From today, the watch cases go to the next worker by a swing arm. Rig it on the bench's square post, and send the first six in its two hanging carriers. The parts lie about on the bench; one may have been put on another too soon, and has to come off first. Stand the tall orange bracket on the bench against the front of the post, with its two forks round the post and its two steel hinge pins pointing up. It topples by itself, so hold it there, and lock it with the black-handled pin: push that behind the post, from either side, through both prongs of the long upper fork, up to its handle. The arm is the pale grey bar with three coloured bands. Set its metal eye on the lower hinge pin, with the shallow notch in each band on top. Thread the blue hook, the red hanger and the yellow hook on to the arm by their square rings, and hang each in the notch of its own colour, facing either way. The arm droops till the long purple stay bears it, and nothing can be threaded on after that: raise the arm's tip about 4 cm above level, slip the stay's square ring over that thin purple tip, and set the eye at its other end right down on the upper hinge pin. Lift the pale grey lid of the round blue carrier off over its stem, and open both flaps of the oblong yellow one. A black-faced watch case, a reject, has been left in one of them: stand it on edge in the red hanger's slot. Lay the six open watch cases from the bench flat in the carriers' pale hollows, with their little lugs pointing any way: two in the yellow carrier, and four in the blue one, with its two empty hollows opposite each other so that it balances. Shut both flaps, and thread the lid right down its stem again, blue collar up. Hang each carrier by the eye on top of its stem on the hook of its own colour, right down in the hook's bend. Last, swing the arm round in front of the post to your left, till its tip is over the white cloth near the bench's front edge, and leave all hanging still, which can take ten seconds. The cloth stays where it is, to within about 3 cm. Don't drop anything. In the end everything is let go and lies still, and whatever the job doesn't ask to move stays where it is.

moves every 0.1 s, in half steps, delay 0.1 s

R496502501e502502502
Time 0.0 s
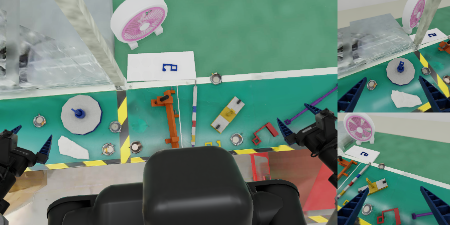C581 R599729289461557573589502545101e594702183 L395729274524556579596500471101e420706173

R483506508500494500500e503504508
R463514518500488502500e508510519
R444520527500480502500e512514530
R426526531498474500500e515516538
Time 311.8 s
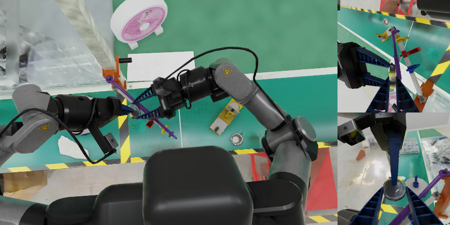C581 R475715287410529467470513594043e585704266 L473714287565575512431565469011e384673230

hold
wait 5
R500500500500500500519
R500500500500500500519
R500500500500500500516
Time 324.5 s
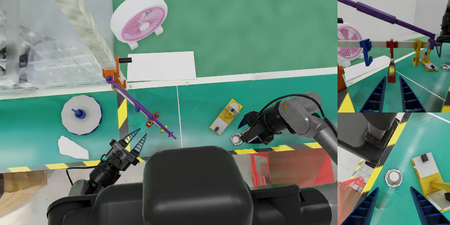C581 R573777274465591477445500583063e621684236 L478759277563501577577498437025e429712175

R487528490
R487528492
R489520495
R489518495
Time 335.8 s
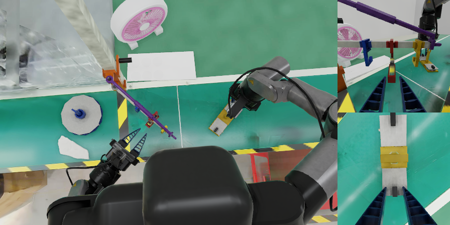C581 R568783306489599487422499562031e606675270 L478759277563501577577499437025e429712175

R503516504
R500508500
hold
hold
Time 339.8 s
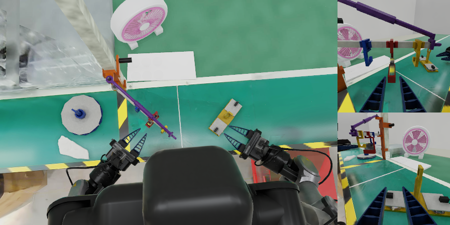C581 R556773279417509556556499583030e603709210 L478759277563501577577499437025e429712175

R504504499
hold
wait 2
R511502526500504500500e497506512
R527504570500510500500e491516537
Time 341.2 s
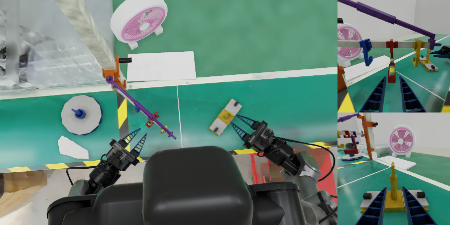C581 R562774290423509563563500578030e600712215 L478759277563501577577499437025e429712175

R480502514500500500510
R474502517500500502505
R476502517
R478502517
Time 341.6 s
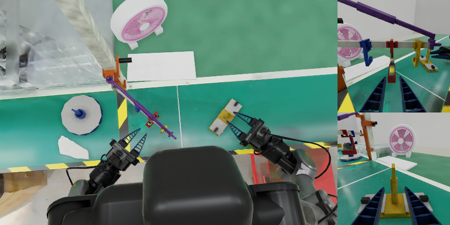C581 R559774293423509563563500577040e599713215 L478759277563501577577499437025e429712175

R480502516
R489500509502498500460
R496498503502498500460
R500500500500500500476
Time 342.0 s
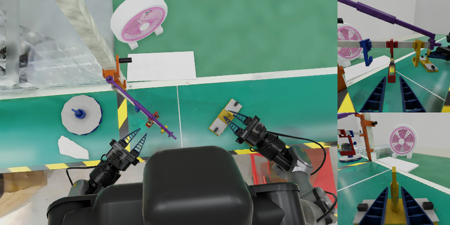C581 R556775295422508562563500578019e598713217 L478759277563501577577499437025e429712175

R500500500500500500487
R500500500500500500487
R500500500500500500487
R500460500
R500420500
R504438497
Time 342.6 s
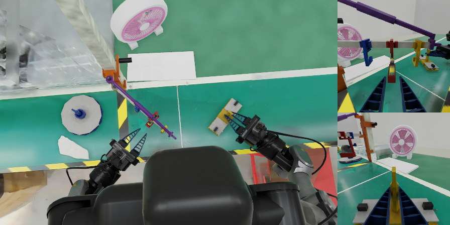C581 R555770296422509563563501578014e600712214 L478759277563501577577499437025e429712175

R503480494
hold
R500496502
hold
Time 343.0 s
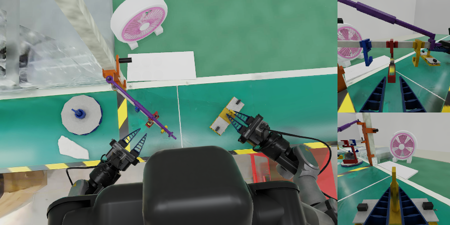C581 R555765295422508562563500578014e604708209 L478759277563501577577499437025e429712175

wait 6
R475510491498500500490e491506489
R402534465494498499490e464522469
R316544438492496501490e426540446
R266522434495496505490e398544433
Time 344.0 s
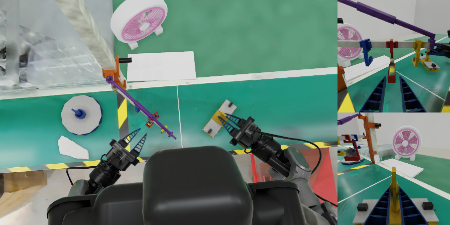C581 R543770291422512562562501578014e599710206 L478759277563501577577499437025e429712175

R272480457503502506490e387536435
R317450483507508505490e400522445
R387452498506508503490e432510463
R456476500e470502484
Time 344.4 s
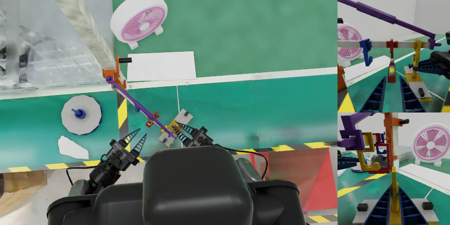C581 R503767284423510563564500577014e580717194 L478759277563501577577499437025e429712175

R490494501
hold
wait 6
R500500500500502500490
hold
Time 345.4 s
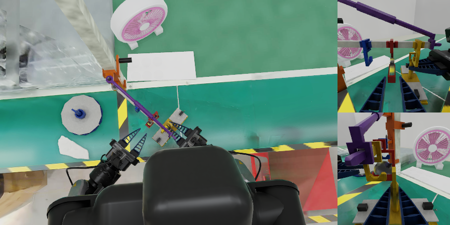C581 R499765284424509564565500576014e577717193 L478759277563501577577499437025e429712175

hold
hold
R497500496
R491500491
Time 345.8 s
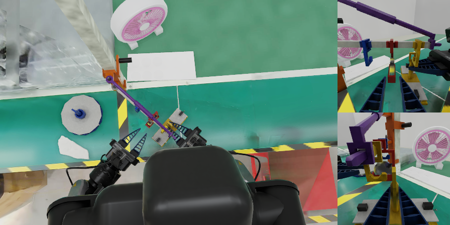C581 R499765284424509565565500576014e576717192 L478759277563501577577499437025e429712175

R491500491
R491500491
R491500489
R491500489
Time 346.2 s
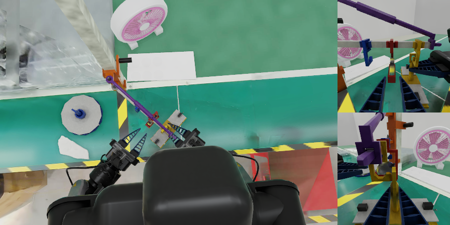C581 R498765282425509565565500576014e575717191 L478759277563501577577499437025e429712175

R491500489
R491498491
R491498491e508498503
R493500493e510500503
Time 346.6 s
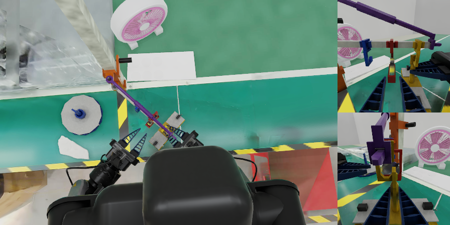C581 R496765281425509565566500576014e574716190 L478759277563501577577499437025e429712175

R495502493
R497502496
R497504494
R495504491
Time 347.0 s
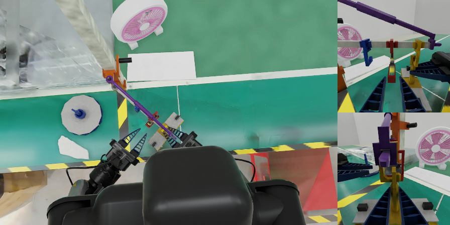C581 R495765280425509565565500576014e575716190 L478759277563501577577499437025e429712175

R495504491
R497502494
R499506496
R498508498e507504509
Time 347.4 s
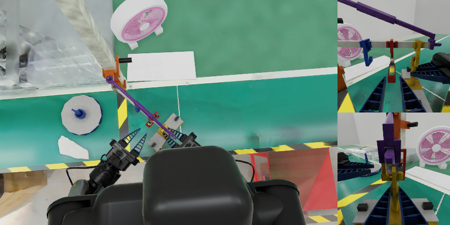C581 R495765279425509565565500576014e575716190 L478759277563501577577499437025e429712175

R498508498e509504511
R499510496
R500512498
R500506498
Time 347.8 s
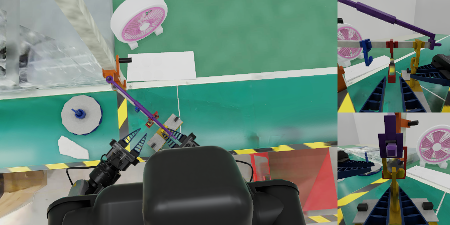C581 R495767279425510565565500576014e575717191 L478759277563501577577499437025e429712175

hold
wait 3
R500500500500502502519
R500502500500502502519
R500504500500500500514
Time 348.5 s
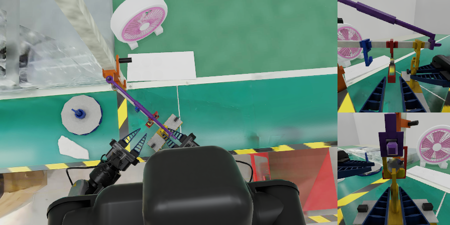C581 R494767279425508565566500576023e575717191 L478759277563501577577499437025e429712175

R502506498
R502504500
R502506500
R502506498
R504506499
R504504499
R502504498
R502506498
R502506498
R502506498
R502506498
R502506498
R502506498
R502506498
R502504498
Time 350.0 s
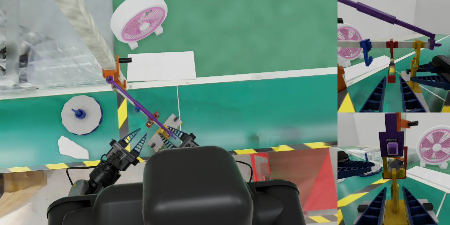C581 R494767279425508565566500576031e575717191 L478759277563501577577499437025e429712175

hold
hold
R518500486e513492490
R545498461e533476476
R552494454e538470471
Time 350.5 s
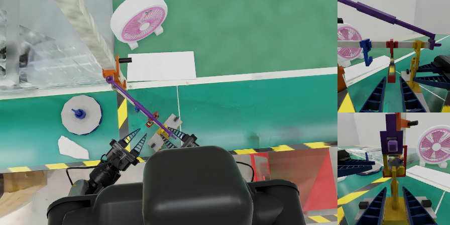C581 R497767277425508565565500576031e576716190 L478759277563501577577499437025e429712175

R530498474e522482483
R507498495
hold
hold
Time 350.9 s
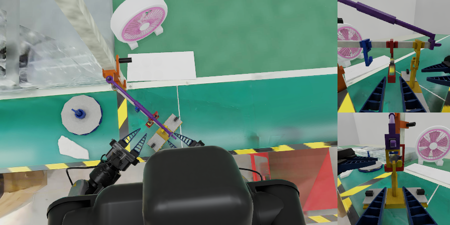C581 R502767272425509565566500576031e580713187 L478759277563501577577499437025e428712175

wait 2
L494508501e496500503
L474528501496502503500e482502514
L443550503489504505500e466504528
L408562510487504506500e452504542
L376564521487502510500e443504555
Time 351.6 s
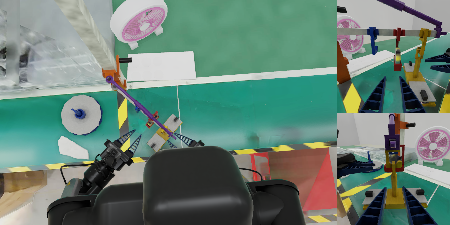C581 R502767272425509565565500576031e580713187 L470766277565507576576496435025e424712179

L349556531488496513500e438498563
L331538541491492511500e439494567
L326516548493490511500e443490569
L332494553495488509500e448484564
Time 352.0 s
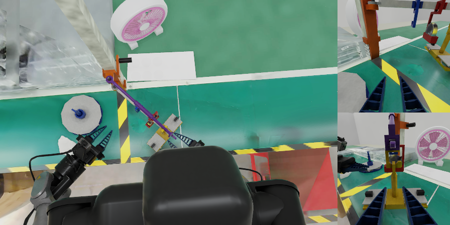C581 R502767272425509565565500576031e580713187 L439777283562518577578496438025e412712191

L353480548499486508500e457482555
L388474538501488506500e469484540
L432480524501494504500e483490524
L472490511e493496511
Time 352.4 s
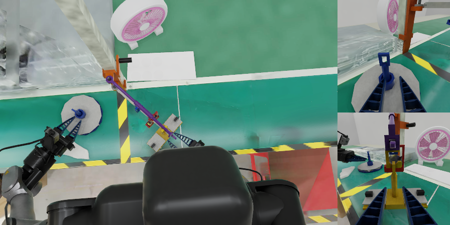C581 R502767272425509565565500576031e580713187 L412773291554522581583499445025e404709201

L496498503
hold
hold
hold
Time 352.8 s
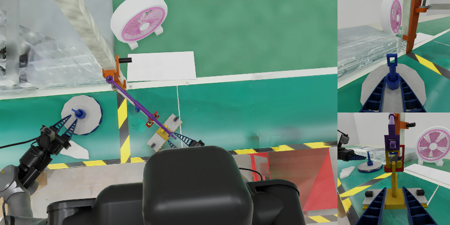C581 R502767272425509565565500576031e580713187 L410773292554522581584500445025e403708202

L507502511500500500514
L514504520500500500514
L519506525500500500508
L519508525
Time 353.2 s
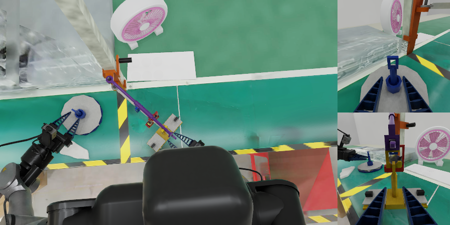C581 R502767272425509565565500576031e580713187 L411773294553522582584501445039e403709203

L519506525
L514504518
L509502507500500498460
L504502502500500498460
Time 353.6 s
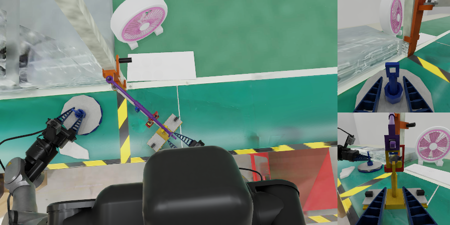C581 R502767272425509565565500576031e580713187 L414774298553522582584501445032e404710205

L502502500498500500475
L500502500500500500487
L500502498500500500487
L500502500500500500486
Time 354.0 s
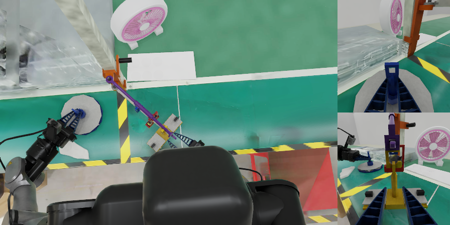C581 R502767272425509565565500576031e580713187 L414774299553522582584500445014e404710205

L500456500
L500412498
L498386498
L499388496
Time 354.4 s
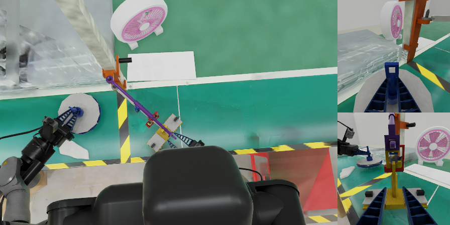C581 R502767272425509565565500576031e580713187 L414760299553522582584500445014e400703197

L501434496
L500480498
hold
hold
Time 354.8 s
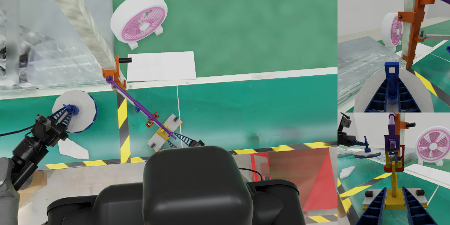C581 R502767272425509565565500576031e580713187 L414752298553522582584500445014e397698192

hold
L523516497498502500490e508510497
L584560489494504499490e531536494
L666596483492510497490e562564492
L728596483496516498490e586580493
L745560495502516496490e595576498
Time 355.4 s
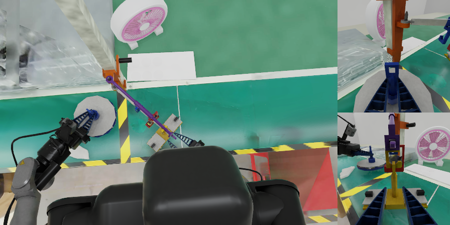C581 R502767272425509565565500576031e580713187 L437767296557527578581499442014e405705190

L717518503508512497490e587560501
L642494506508508497490e558536501
L558492503504504499490e526514503
L510498503
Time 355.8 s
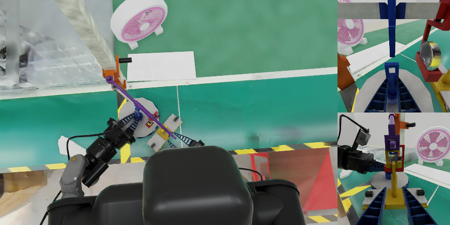C581 R502767272425509565565500576031e580713187 L473772295563523574576500435014e420716190

hold
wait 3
L507498511
L512498520
L518498520500500498490
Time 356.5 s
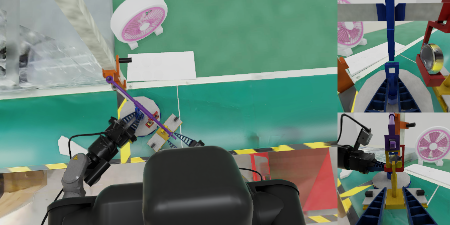C581 R502767272425509565565500576031e580713187 L474772297563523575576500436014e421717191

L520500519
L520502519500498500490
L518500518
L518500518
